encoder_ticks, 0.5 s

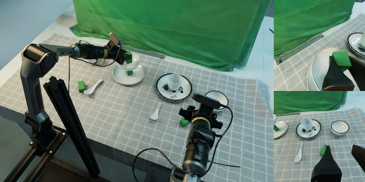R joints 0 38 -28 0 25 0, 232 -284 218, 81 4 -58, 1 -100 -6, 48. L joints -10 106 -65 80 -26 -63, 482 123 146, 69 -54 -48, -63 -78 -2, 28. Camera -255 -230 875, 58 23 -78, 38 -92 0
2045,2480,1726,2048,2336,2049,48,1939,3256,1313,2963,1749,1336,28

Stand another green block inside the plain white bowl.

2045,2480,1726,2048,2336,2049,49,1937,3273,1324,2938,1746,1359,0
